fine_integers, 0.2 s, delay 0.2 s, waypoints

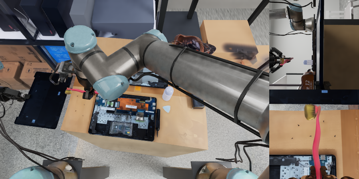R 335 180 143, -2 14 -99, 99 -10 -3, 9. L 367 537 -3, -11 -99 0, -1 0 -100, 7. Camera 68 1 762, 41 1 -91, 1 -100 -1
33522,18008,14251,-22506,-20215,-1160,941,36681,53675,-262,-1124,-21593,21599,717

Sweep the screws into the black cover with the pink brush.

33704,18139,14283,-22422,-20376,-1091,0,36698,53680,-233,-1125,-21594,21597,13
